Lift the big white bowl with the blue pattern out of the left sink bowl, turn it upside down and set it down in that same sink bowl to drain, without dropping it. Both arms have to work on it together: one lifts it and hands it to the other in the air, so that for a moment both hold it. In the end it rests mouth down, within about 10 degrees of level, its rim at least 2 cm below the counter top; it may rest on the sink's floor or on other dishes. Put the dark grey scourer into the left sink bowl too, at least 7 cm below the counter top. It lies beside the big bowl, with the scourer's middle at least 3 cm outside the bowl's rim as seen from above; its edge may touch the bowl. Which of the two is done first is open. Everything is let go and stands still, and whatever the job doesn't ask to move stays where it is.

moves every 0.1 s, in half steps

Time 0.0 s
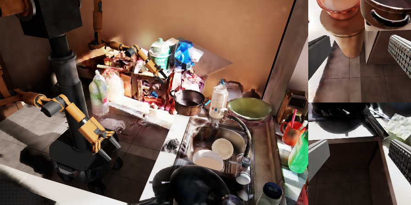C535 R456689415565570471460499408073e330643467 L521700607567569473463499407072e395645663 E500554

R492492532502496504500 L477488475502506504500
R482484560500492506500 L451478451504510505500
R474478593502490510500 L425466425505514507500
R469474613504488514500 L409460410506518510500
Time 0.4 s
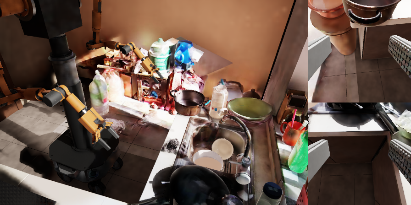C535 R452684431563574476466498406073e328644472 L509694595562573469455500410072e392645659 E500554

R467472624505486513500 L404456405508520510500
R466472622505484511500 L404456405508518510500
R467470620503484512500 L404456405506518510500
R469470623504486514500 L405454403506520510500e512500456
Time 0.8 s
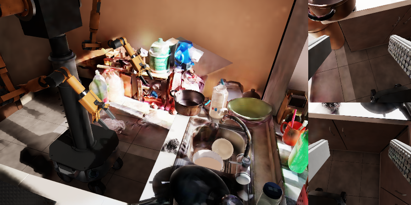C535 R445678458558580485477499403073e329644481 L488685574551579465443500418072e389646648 E500554

R469470623504486514500 L406454405506520510500e526498459
R469470623503486512500 L409452406508518510500
R476478592504490509500 L431464427507514506500
R484484565503492507500 L450472447504510505500e535496479
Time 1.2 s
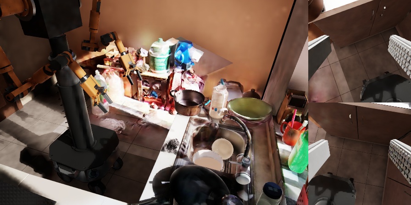C535 R439672482552585493485500401073e332644491 L470676556541583462433499425072e392645638 E500554

R493492531 L475486476503504503500e535500501
R500500504 L496496495
R500502496
R500502496
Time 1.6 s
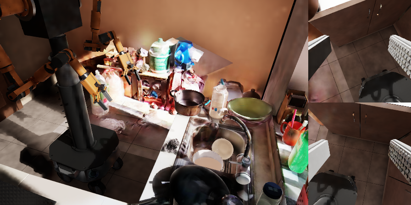C535 R439671485551586494487501401073e333644492 L468675554540584462432499426072e396645638 E500554

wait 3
B505499500
B510499501
B515498501
B518498501
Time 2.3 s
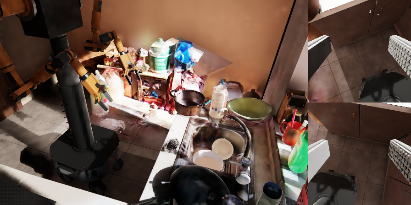C535 R440671484551586494487501401073e335644491 L470675553540584463432500426072e397645637 E500554

B520497501
B520497501
B520497501
B519497501
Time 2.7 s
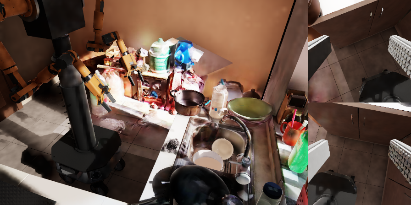C535 R444671482551586494487501401073e339644489 L474675551540584463432500426072e401645635 E500554

B519498501
B519498501
B519498501
B520497501
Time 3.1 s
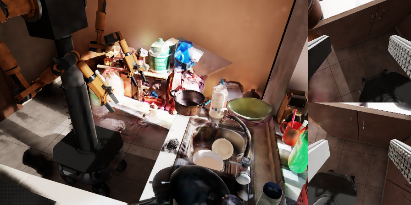C535 R449671480551586494487501401073e343644487 L479675549540584463433500426072e406645633 E500554

B520497502
B520497502
B520497502
B519497501
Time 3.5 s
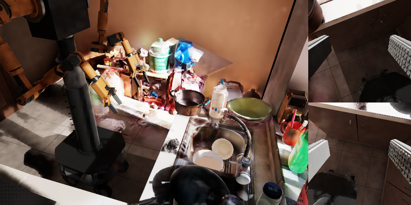C535 R453671478551586494487501401073e348644485 L483675547540584463433500426072e409645631 E500554

B519497501
B519498501
B519498501
B520498501
